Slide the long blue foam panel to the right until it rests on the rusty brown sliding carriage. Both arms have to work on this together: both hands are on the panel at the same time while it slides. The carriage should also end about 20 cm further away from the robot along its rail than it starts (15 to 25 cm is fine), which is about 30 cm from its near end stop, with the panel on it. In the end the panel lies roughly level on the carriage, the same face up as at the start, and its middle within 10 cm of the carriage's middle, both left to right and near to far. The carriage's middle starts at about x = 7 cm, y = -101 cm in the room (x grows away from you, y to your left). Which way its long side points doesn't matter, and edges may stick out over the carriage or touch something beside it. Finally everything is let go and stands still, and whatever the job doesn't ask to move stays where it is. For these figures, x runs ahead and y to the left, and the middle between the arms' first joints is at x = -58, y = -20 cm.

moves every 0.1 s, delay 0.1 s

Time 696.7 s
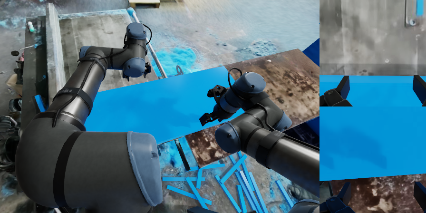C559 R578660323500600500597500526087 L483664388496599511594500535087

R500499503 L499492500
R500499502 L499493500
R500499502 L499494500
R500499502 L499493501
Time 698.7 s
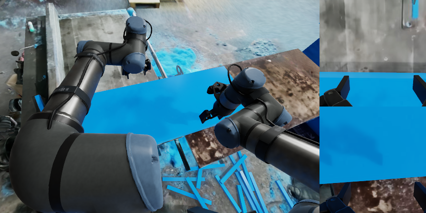C559 R577658325500600500597500525087 L483659388496599511594500535087

hold
L495500497
L483499489498501498500
L464498476495502496500
L446495461491504493500
L433494445489505491500
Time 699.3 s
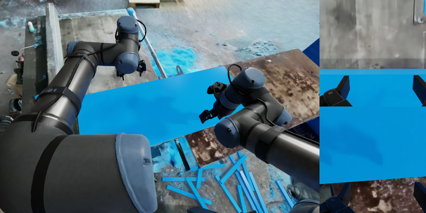C559 R577658325500600500597500525087 L472658380500600506594498533087

L426492430489505487500
L426490415489504484500
L430487403491504480500
L439485393493504477500
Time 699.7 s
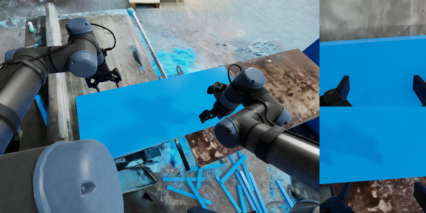C559 R577658325500600500597500525087 L446655352518598491595485529087

L452484387497502475500
L467484386500500473500
L483483389504498473500
L496484397508496473500
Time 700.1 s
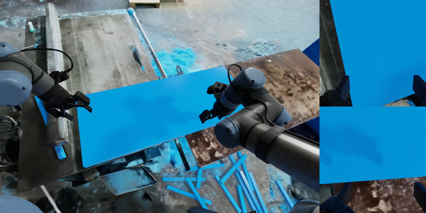C559 R577658325500600500597500525087 L431649311549587489585456528087

L509484407512494476500
L518487421514493478500
L524488434515492481500
L526491448515491483500
